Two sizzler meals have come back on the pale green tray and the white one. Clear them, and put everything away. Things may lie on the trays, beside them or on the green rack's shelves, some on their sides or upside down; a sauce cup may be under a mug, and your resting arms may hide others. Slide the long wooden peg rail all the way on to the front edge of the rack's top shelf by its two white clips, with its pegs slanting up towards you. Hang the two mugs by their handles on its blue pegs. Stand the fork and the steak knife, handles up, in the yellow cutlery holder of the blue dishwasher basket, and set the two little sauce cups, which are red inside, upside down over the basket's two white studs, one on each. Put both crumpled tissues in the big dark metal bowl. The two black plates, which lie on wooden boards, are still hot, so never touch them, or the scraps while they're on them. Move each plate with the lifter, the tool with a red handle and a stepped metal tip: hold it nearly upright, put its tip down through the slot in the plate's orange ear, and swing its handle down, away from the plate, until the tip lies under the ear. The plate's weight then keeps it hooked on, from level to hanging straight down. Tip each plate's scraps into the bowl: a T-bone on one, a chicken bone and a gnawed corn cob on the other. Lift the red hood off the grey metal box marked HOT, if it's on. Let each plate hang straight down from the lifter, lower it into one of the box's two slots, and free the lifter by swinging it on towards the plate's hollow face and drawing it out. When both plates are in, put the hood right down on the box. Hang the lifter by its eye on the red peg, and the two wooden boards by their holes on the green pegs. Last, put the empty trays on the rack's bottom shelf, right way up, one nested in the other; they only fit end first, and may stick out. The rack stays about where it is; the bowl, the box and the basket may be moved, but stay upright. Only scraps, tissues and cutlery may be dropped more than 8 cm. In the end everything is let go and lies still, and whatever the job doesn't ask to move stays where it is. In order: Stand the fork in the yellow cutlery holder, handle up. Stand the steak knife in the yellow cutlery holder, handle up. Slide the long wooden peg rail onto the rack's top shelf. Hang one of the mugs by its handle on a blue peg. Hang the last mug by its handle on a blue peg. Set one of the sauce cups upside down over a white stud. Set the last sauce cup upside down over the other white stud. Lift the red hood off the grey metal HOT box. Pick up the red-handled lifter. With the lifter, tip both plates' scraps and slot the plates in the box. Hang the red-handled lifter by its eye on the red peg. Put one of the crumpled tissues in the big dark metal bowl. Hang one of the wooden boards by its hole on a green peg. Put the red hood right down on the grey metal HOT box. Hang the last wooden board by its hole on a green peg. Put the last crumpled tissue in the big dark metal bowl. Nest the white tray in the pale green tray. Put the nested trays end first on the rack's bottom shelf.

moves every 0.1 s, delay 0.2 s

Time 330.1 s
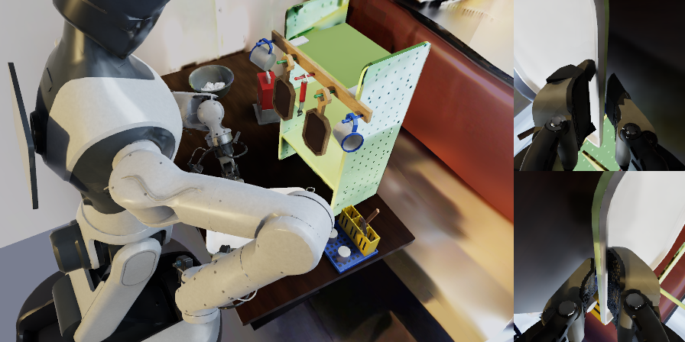C550 R486737383520564574495425566008e518632337 L487737434531574441492564577006e394702500

R518479529500482499492 L488480520500484499494
R510487519501488499492 L493488511500491499494
R511487519501488499492 L494488510500491499494
R513484524501486500492e488471521 L491484514499487500494
R512487521501489499492e489476506 L495486511500490499494e482500488
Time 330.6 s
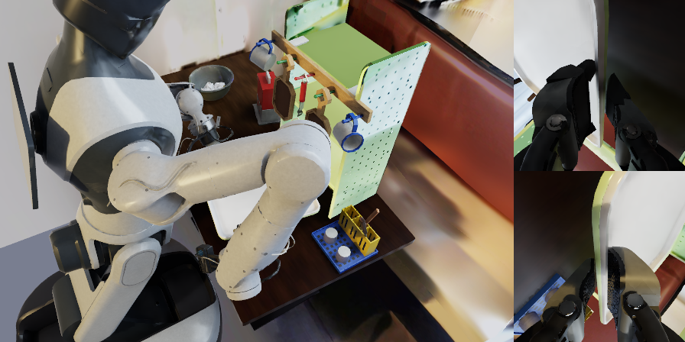C550 R494730393500564577478425563009e519615358 L482730443545574451473564572006e380700500

R515488521501491499492 L501489511500492499494e490503486
R520488525501490500492 L505488514500491499494
R517489522501491499492e492486507 L505489513500492499494
R520495519501495499492e496493494 L515494513500497499494
R527497521 L527497516e523509493
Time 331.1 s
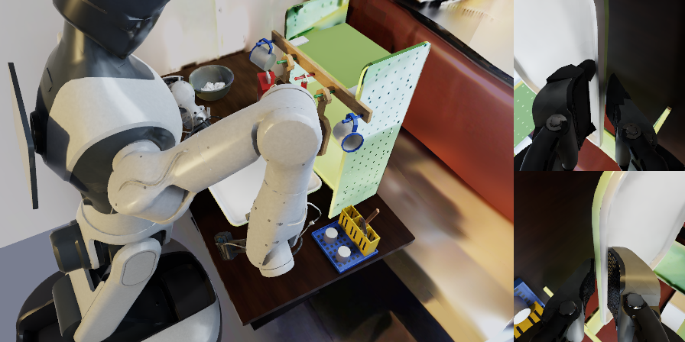C550 R502724403486565575467426558009e515606368 L481724450553575460460564566006e375700496

R524498518 L526497515e521509491
R523500517e502502492 L525499513
R527501519e503503485 L528499516
R523497517 L525497514
R523498517 L525497514
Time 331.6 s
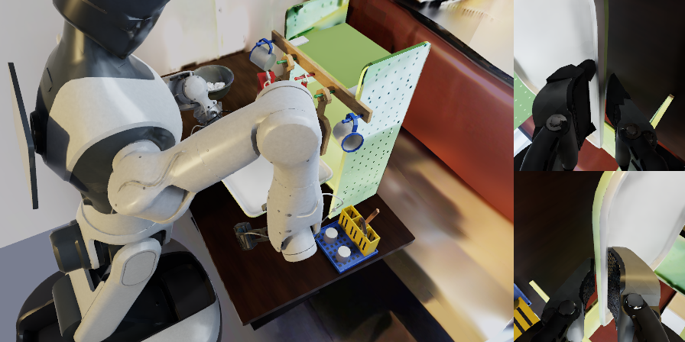C550 R513725411484565574465426557009e514605367 L491725458554575461459564566006e383703495

R527500519e505508485 L529499516
R523499518e505508477 L525498515
R524497518 L525497514
R527499520 L529498516
R523499517e505512488 L525497514
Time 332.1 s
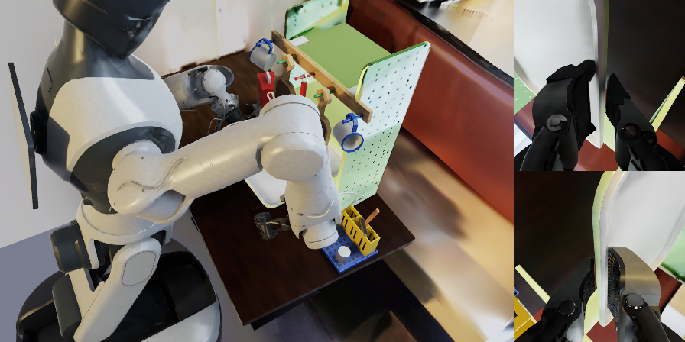C550 R526725419484565574465426557009e516608361 L504725465554575461460564566006e395703497

R520499515e505513484 L522498512
R519499514 L521498511
R519498515 L520497512
R515499512 L517497509
R508499508e502507495 L511497505
